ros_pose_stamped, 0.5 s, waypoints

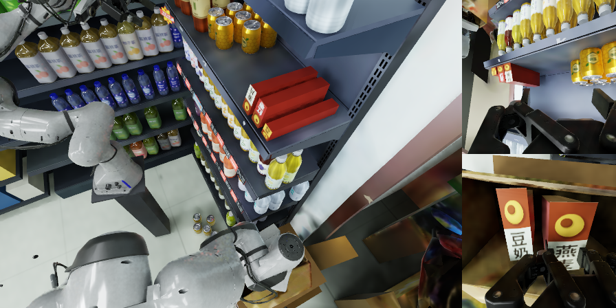R 520 -265 -439, -3 -2 -100, 96 27 -3, 35. L 287 423 158, 77 -37 -52, 43 90 -1, 88. Camera 353 -344 545, 13 52 -85, 97 -24 0
right_pose: {position: {x: 0.5203, y: -0.2650, z: -0.4392}, orientation: {x: -0.602, y: -0.798, z: 0.017, w: 0.006}}
right_gripper: {position: 0.0352}
left_pose: {position: {x: 0.2872, y: 0.4228, z: 0.1579}, orientation: {x: 0.190, y: 0.851, z: -0.111, w: 0.477}}
left_gripper: {position: 0.0882}

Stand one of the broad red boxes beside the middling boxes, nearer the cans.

right_pose: {position: {x: 0.5200, y: -0.2609, z: -0.2163}, orientation: {x: -0.597, y: -0.802, z: 0.016, w: 0.011}}
right_gripper: {position: 0.0000}
left_pose: {position: {x: 0.2870, y: 0.4228, z: 0.1580}, orientation: {x: 0.190, y: 0.851, z: -0.111, w: 0.477}}
